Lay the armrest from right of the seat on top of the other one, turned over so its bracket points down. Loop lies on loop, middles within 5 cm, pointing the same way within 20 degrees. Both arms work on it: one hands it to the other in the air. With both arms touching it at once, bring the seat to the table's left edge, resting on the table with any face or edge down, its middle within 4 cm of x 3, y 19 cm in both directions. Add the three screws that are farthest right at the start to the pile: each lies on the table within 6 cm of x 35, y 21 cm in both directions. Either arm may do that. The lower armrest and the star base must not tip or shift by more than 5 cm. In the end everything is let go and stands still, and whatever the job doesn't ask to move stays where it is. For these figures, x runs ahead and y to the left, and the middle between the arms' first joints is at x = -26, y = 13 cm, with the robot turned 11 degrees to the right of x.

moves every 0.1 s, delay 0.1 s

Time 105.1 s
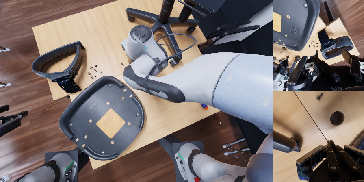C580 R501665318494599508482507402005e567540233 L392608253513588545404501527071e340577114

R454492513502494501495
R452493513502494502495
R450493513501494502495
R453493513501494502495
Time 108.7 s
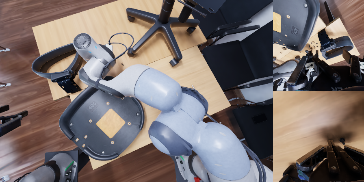C580 R443682327489599512503512401004e537586243 L392608253513588545404501527071e340577113

R496503502501497501496
R497503502501497501496
R497503502501497501496
R497503502501497501496
R497503502501497501496
R497503502501497501496
R497503502501497501496
R497503502501497501496
R497503502
R497503502501498501520
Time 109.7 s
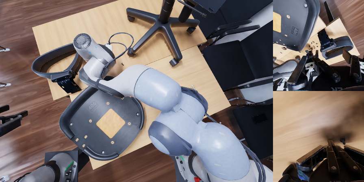C580 R442682327489599512504512401004e537586243 L392608253513588545404501527071e340577113

R497503502501498501520
R497503502501498501520
R497501501500498501509
R497501499
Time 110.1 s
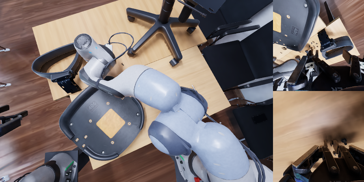C580 R442683328489599513504513401024e536586243 L392608253513588545404501527071e340577113

R497501499
R498501499
R498501499
R498501499
R498501499
R498501499
R498494499
R498486499
R498472499
R498457499
R502441498499498500529
R506429497499498500529
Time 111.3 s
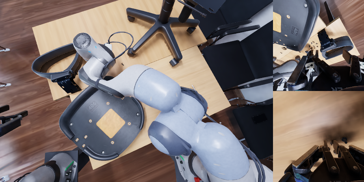C580 R442680328489598513505514401024e537585243 L392608253513588545404501527071e340577113

R515426495498498501529
R524428493498498501516
R533434490496499501500
R538437487495499501500
